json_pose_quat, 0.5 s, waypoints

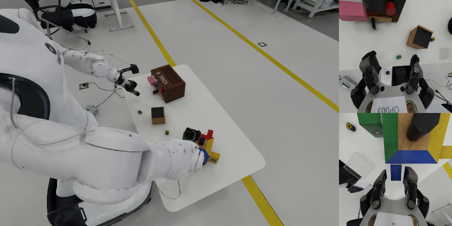R 493 -301 118, 30 31 -90, 73 -69 0, 47. L 379 204 152, 62 -17 -77, 1 -98 22, 85. Camera 281 -559 865, 24 57 -78, 92 -39 0
{"right": {"position": [0.493, -0.301, 0.118], "rotation": [0.088, -0.896, -0.386, -0.203], "gripper": 0.047}, "left": {"position": [0.379, 0.204, 0.152], "rotation": [0.103, 0.939, 0.039, 0.326], "gripper": 0.085}}

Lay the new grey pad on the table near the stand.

{"right": {"position": [0.451, -0.266, 0.177], "rotation": [0.076, -0.887, -0.421, -0.175], "gripper": 0.040}, "left": {"position": [0.372, 0.168, 0.097], "rotation": [0.103, 0.984, 0.132, 0.061], "gripper": 0.052}}
